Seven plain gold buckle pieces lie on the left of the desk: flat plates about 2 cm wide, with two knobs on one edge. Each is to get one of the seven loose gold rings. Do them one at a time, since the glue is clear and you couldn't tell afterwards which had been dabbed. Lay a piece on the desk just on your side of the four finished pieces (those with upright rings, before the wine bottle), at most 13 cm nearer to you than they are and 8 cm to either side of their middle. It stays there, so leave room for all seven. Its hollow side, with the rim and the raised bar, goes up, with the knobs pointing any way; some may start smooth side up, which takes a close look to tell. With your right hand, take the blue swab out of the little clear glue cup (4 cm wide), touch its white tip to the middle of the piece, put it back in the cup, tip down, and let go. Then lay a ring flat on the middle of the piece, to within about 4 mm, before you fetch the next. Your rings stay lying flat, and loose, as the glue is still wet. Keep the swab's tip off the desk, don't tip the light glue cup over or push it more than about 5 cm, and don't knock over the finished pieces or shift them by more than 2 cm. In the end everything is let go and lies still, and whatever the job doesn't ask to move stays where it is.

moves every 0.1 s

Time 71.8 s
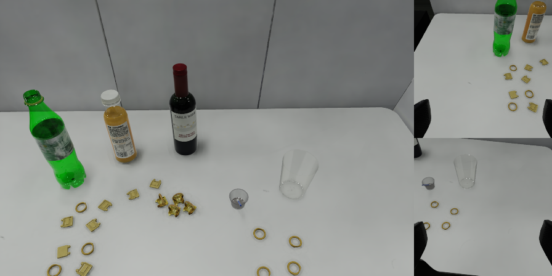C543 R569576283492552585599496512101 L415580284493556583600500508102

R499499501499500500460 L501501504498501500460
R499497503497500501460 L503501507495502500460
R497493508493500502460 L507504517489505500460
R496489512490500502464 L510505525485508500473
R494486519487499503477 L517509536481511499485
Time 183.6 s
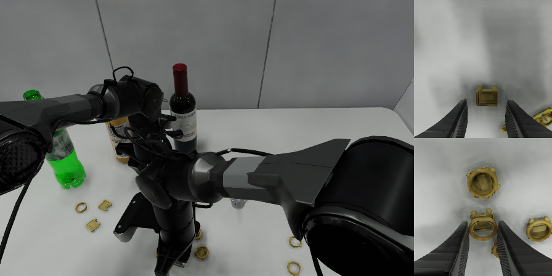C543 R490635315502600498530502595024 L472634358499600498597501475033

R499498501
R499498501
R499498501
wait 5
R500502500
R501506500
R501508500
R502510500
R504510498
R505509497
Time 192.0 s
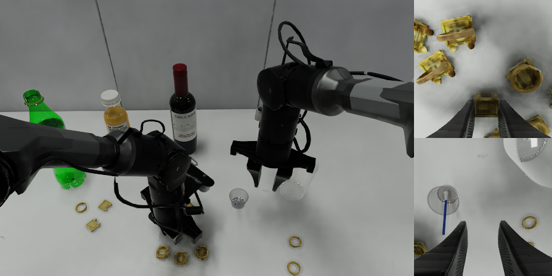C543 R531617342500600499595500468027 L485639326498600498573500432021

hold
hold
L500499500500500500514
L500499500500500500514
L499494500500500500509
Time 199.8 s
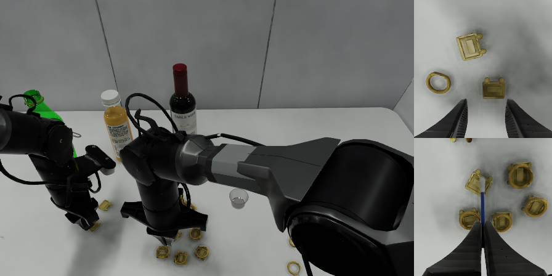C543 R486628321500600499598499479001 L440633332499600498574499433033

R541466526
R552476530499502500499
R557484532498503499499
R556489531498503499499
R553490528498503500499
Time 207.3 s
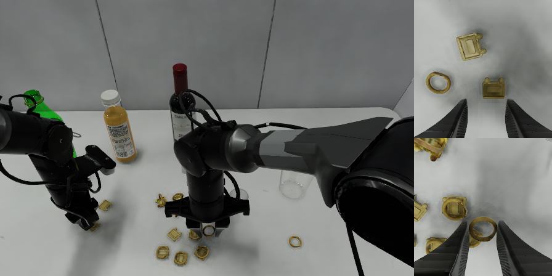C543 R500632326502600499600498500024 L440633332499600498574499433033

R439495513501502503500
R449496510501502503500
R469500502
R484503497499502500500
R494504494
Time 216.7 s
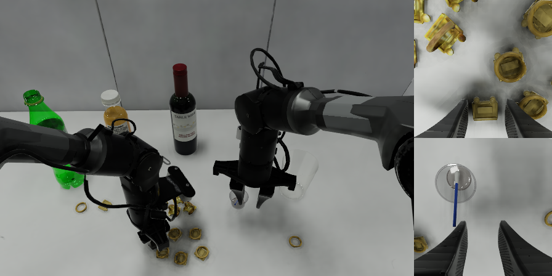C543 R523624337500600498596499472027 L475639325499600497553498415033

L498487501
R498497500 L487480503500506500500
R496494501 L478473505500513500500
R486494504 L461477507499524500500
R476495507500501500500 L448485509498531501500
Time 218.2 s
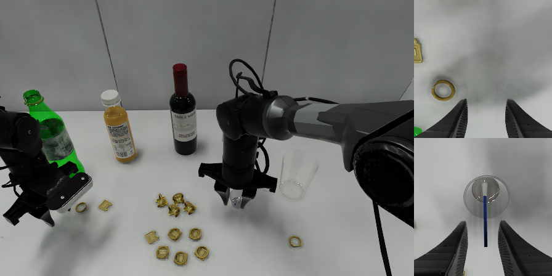C543 R516629340500600499596500472027 L427632334499600497451497413034

R500507495 L496495501
R500507496 L498495502
R500506496 L498495502
R499504497 L498495502
R499502498 L498495502
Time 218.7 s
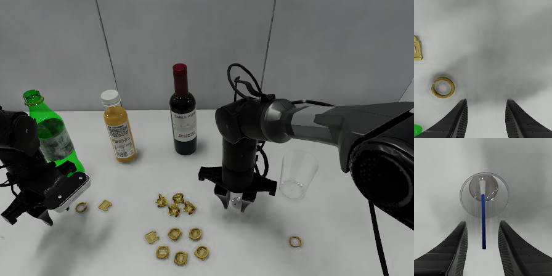C543 R516631339501600497596498472027 L427632334499600498451498413034

L499496501
L500498500
hold
hold
hold
R500499500500500500473
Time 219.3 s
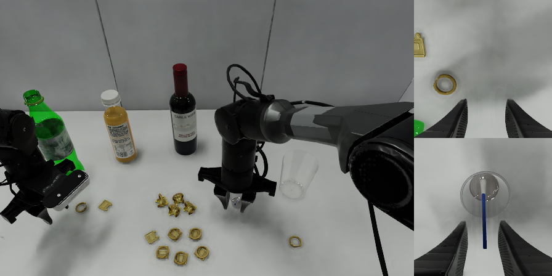C543 R516631339501600497596498472020 L426631335500600499452499412034

R500499500500500500473
R500499500500500500488
hold
R500493500
R500488500
R500478501
R499467502
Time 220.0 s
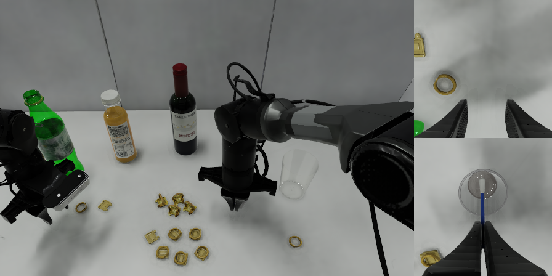C543 R517629339501600497596498472001 L426631335500600498452498412034

R490466499
R482471495
R465481486502499502499
R452487479503499502499
R439491474503500504499
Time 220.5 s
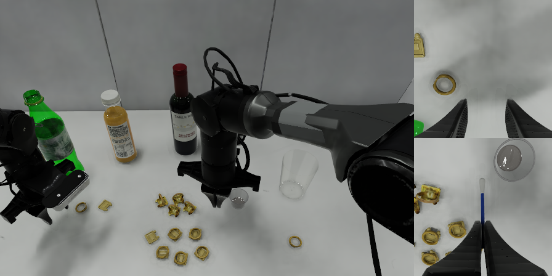C543 R505622335500600499596500473001 L426631335500600498452498412034

R431494470503500504499
R430497469503501505499
R430497468502502505499
R438497472502503506499
R446496475501503506499
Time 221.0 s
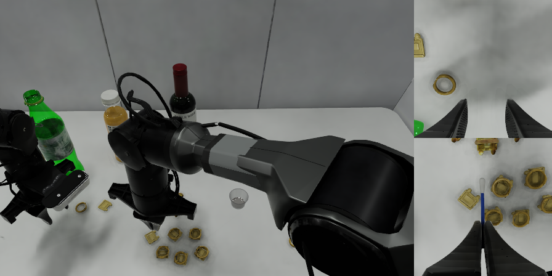C543 R477622323494600505596507473001 L426631335500600498452498412034

R465501483500503504499
R480506489499503501499
R494512493498502499499
R500515496498501498499
R502513498
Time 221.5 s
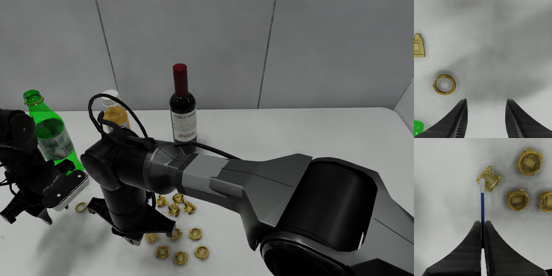C543 R471626318495600504596506471001 L426631335500600498452498412034

R504513497
R502508498
R500504500
hold
hold
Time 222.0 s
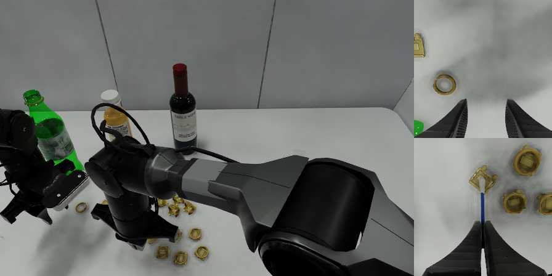C543 R472629318496600503596505471001 L426631335500600498452498412034

hold
R499504499
R499507499
R499509499
R499509498
R500506498
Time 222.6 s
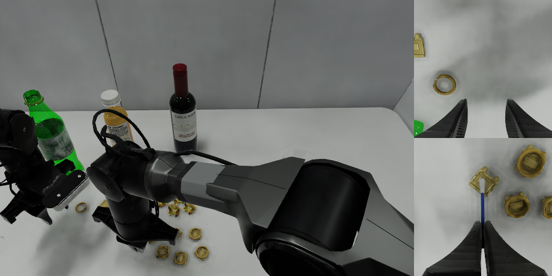C543 R472631318495600503596505471001 L426631335500600498452498412034

R500503498
R500503498
R500503498
R500503499
R500503499
R500503499
R500503499
R500497499
R500491499
R507481503499500499499
R514471506
R529467514499499499499
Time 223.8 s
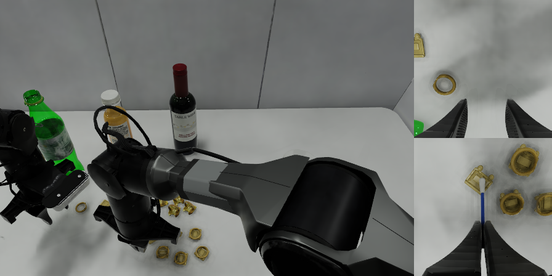C543 R474628318496600502596505471001 L426631335500600498452498412034

R542466523499498499499
R556476530498497498499
R564485533497497497499
R567490533496498497499
R568491533496499498499
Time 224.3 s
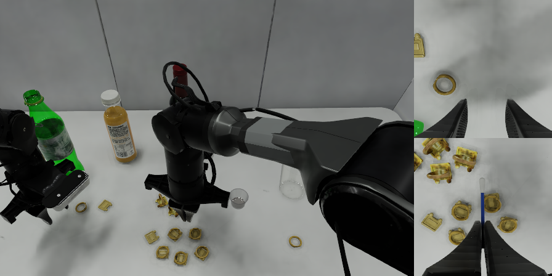C543 R496623330499600499596501472001 L426631335500600498452498412034

R562491530497499499499
R557491527
R542493519498499500499
R530495514
R516501508
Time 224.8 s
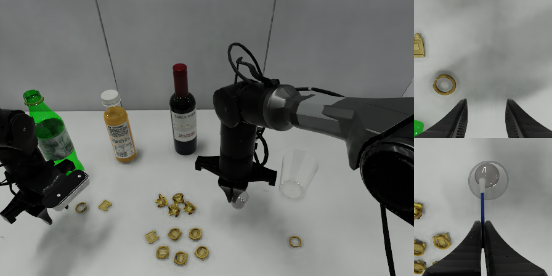C543 R516623339500600496596499472001 L426631335500600498452498412034

R508507503
R503512502
R501517502
R500515502
R501512502
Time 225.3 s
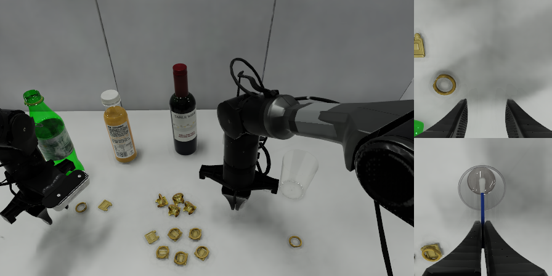C543 R517630338500600495596499473001 L426631335500600498452498412034

R501505502
R501501503
R501499502
R501498502
R501498502
R501498502
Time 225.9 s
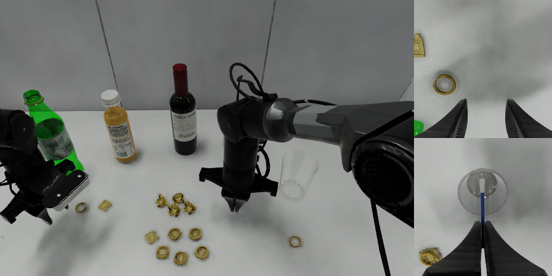C543 R517631338500600495596499473001 L426631335500600498452498412034

R501498502
R501498502
R500498502
R499498502
R499498502
R499498501
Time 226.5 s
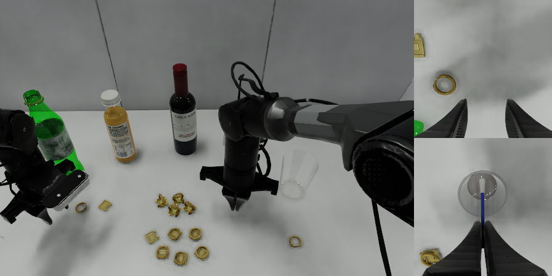C543 R517631339499600496596499473001 L426631335500600498452498412034

hold
hold
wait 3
R500500500500500499532
R500499500500500499532
R500494499500500499522
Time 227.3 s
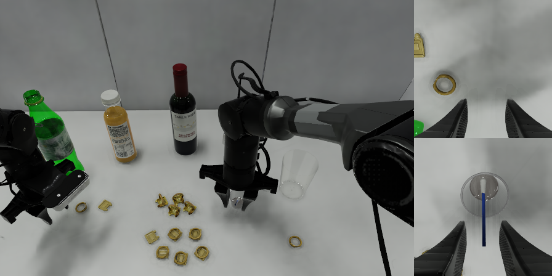C543 R517630339499600496596500473030 L426631335500600498452498412034

R501490498
R511482494
R521475489500499499500
R536476480
R550484473501498499500
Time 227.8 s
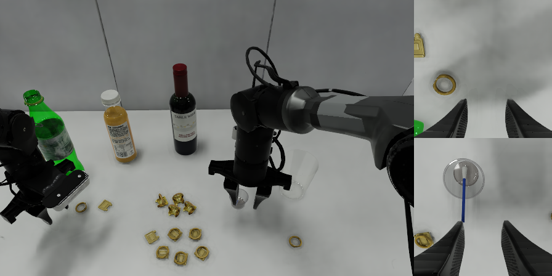C543 R523623335500600495596499473032 L426631335500600498452498412034

R557497469
R558507470503498499500
R548515477504499500500
R539520482504499500500
R523523491504499500500
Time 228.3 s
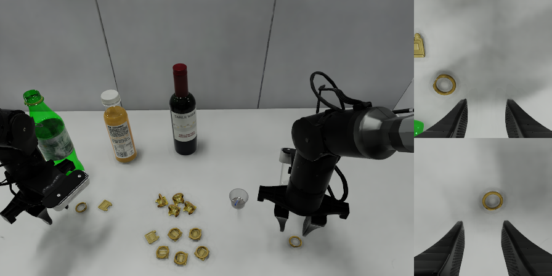C543 R542626324500600495596499473032 L426631335500600498452498412034

R511523497503499500500
R504518501503499500500
R503517501
R503512499
R504508498
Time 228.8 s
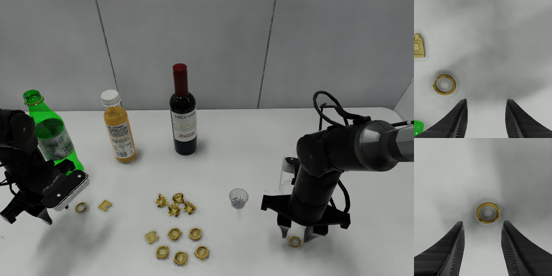C543 R544632324499600498596500472032 L426631335500600498452498412034

R504505498
R504505498
R504505497
R503504497
R503503498
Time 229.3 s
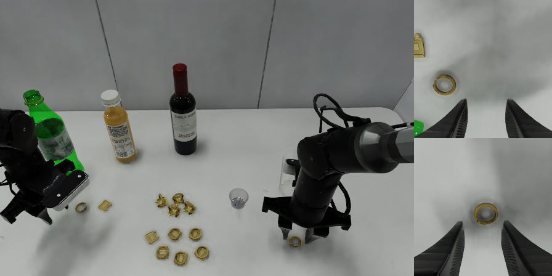C543 R545633323500600498596500473032 L426631335500600498452498412034

R502502499
hold
hold
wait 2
R500500500500491500500
R500500500500483500500
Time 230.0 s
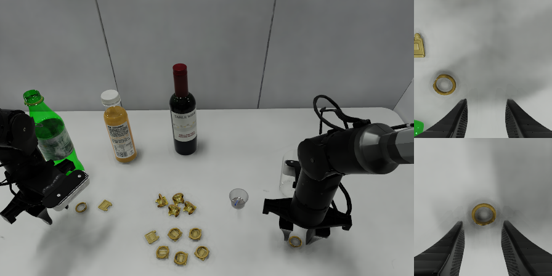C543 R545633323500600498597500478032 L426631335500600498452498412034

R500500501500466500500
R500500501500454500500
R500500502500445500500
R501500502500443500500
R501500502500452500500
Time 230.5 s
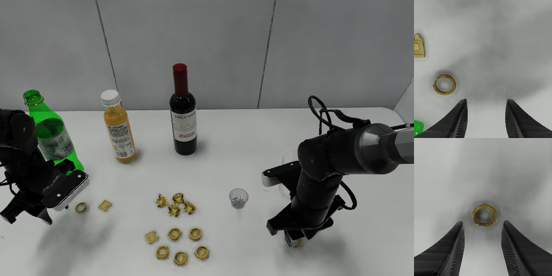C543 R545633323500600498591501542032 L426631335500600498452498412034

R500499503500462500500
R499499502500479500500
R499499502501490500500
R499498503501497501500
R499498503
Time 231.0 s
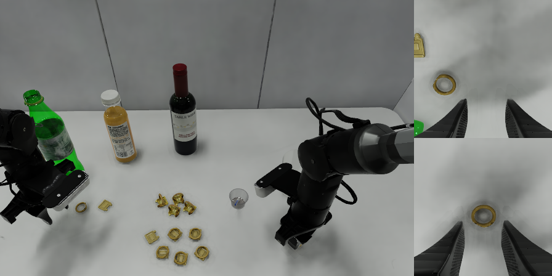C543 R546634323501600497577501563032 L426631335500600498452498412034

R499498502
R498498502
R498498502
R498499502
R498499502
R499499502
R499499501
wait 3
R499502501
R499506501
R499511501
R499515499
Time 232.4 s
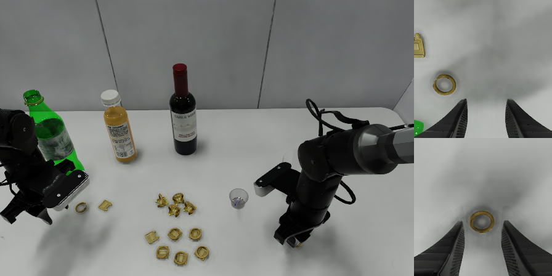C543 R545635324500600499577501564032 L426631335500600498452498412034

R500515498
R501514496
R502511494
R502508493
R502506493
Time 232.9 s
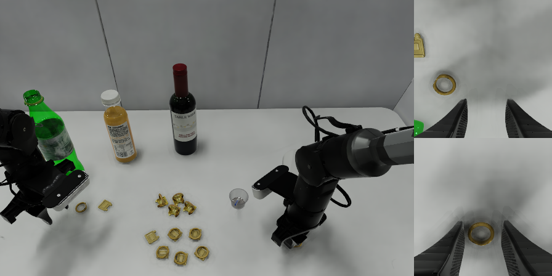C543 R544638325499600500577501564032 L426631335500600498452498412034

R502505493
R502505493
R502505493
R502505495
R502503497
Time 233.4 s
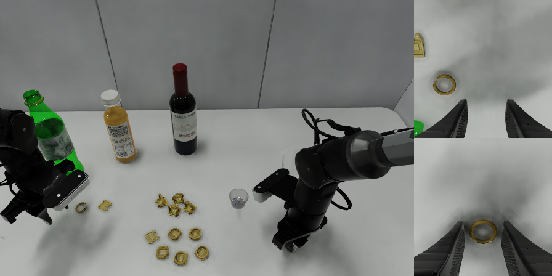C543 R545639324500600498577501564032 L426631335500600498452498412034

R501501498
hold
hold
hold
hold
R500500501500499500486
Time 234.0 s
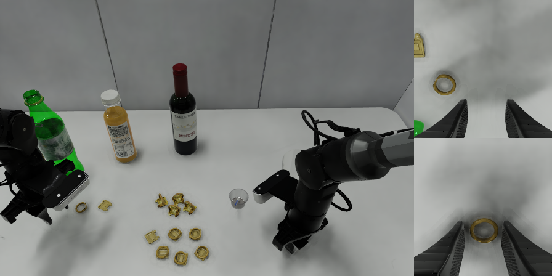C543 R545639323500600498578501563032 L426631335500600498452498412034

R500500501500499500486
R500500501500499500492
R499501501500500500495
R499494501500500500495
R499487501500500500495
R491478501500500499505
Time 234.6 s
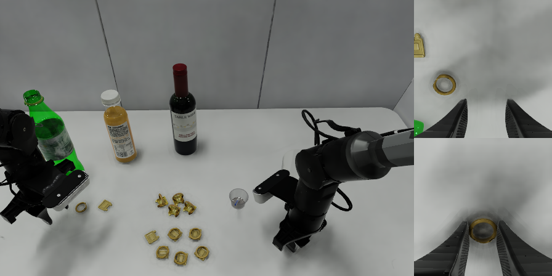C543 R545638323500600497577501563024 L426631335500600498452498412034

R482469503
R464472504500503499500
R452478504500505499500
R437486504500508499500
R429494502499510499500
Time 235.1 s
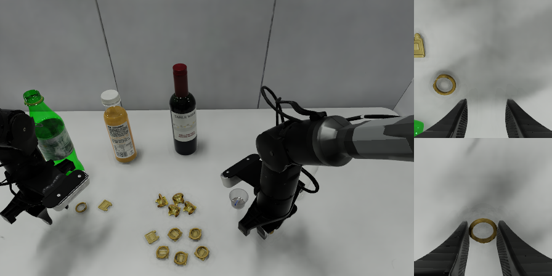C543 R528630326501600499580500560024 L426631335500600498452498412034

R421498501499513500500
R417498501500515501500
R416498501501518502500
R417498501502519503500
R423498501502520504500
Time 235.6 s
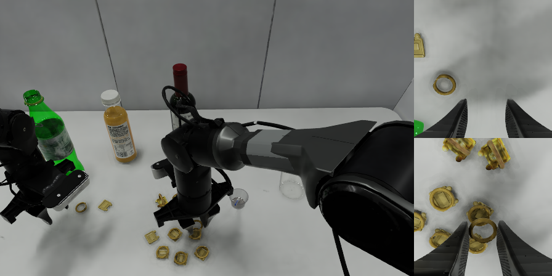C543 R493631328499600501590500543024 L426631335500600498452498412034

R429498501502519505500
R442498500501517504500
R453498499500514504500
R472502497499510502500
R487506495498506500500
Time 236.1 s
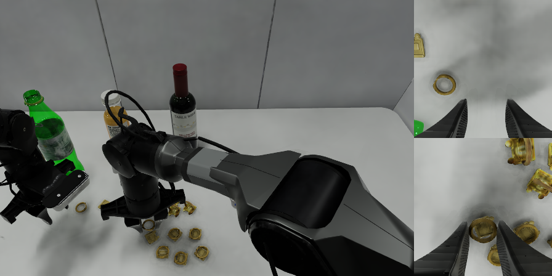C543 R473633329495600504597504525024 L426631335500600498452498412034

R498507494498503498500
R502506495498501498500
R501502496
R500500497
R500500497
R501500497
R500499497
R500499497
R500499497
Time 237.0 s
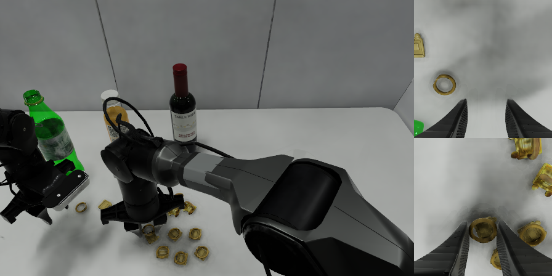C543 R473635328496600502597503523024 L426631335500600498452498412034

R500499498
hold
hold
hold
hold
R501500499499501499500
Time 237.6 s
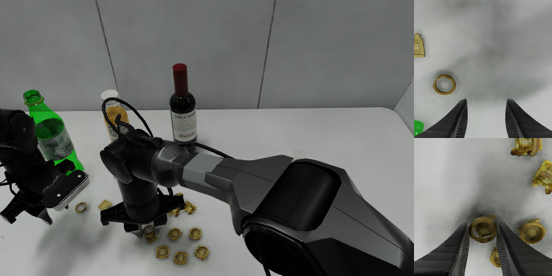C543 R473635327497600502597503523024 L426631335500600498452498412034

R503500498
R503501498499500498500
R503503498
R502505498
R501508499
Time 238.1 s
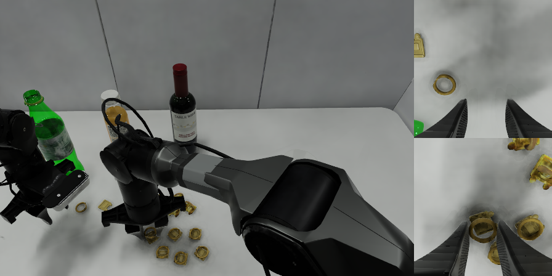C543 R474635326498600501597501523024 L426631335500600498452498412034

R501509499
R501510499
R501508499
R500506500
R499504500
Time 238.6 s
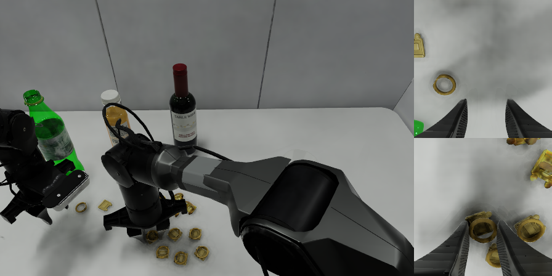C543 R475637326500600500597500523024 L426631335500600498452498412034

R499503501
R499503501
R500503500
R500502500
hold
hold
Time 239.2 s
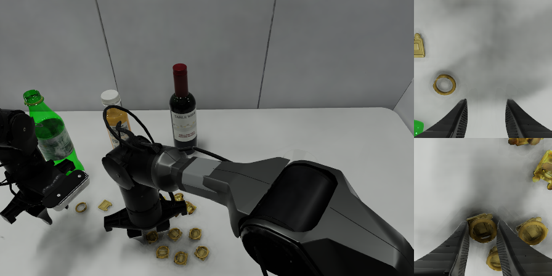C543 R475638326499600500597501523024 L426631335500600498452498412034

hold
R500499501500500500514 L500500500500500500507
R500499500500500500507 L500500500500500500507
R500493500
R500487501
